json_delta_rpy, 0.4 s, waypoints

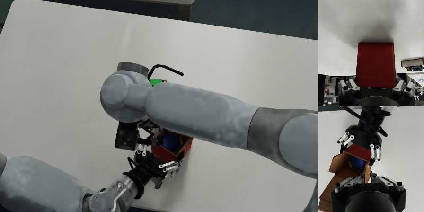R 479 -9 160, 16 -15 -98, 16 98 -12, 12. L 475 -58 74, 77 -49 -41, 53 85 -1, 79. Camera 104 -50 1204, 38 3 -92, 7 -100 0

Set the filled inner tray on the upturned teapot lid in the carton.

{"right": {"position": {"x": 23.3, "y": 27.9, "z": 0.0}, "rotation": {"roll": 5.9, "pitch": 4.5, "yaw": -15.9}}, "left": {"position": {"x": -0.1, "y": 0.0, "z": -0.1}, "grip": 0.80}}
